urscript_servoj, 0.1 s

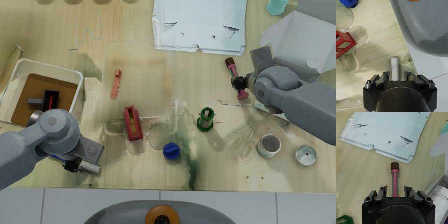R joints 27 47 -98 86 116 -22 20, 604 -216 60, 44 14 -89, 31 -95 0, 41. L joints 13 -30 45 -115 17 33 79, 336 215 62, -2 -2 -100, -93 36 1, 35. Camera 91 -19 1251, 32 1 -95, 3 -100 0
servoj([0.4678, 0.8265, -1.7125, 1.4984, 2.0291, -0.3882, 0.3573]) # right
rq_move(152) # right
servoj([0.2272, -0.5205, 0.7799, -2.0152, 0.2918, 0.5721, 1.3754]) # left
rq_move(168) # left

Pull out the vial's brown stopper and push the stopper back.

rq_move(150) # right
servoj([0.1643, -0.5029, 0.8067, -2.0371, 0.2618, 0.5749, 1.3806]) # left
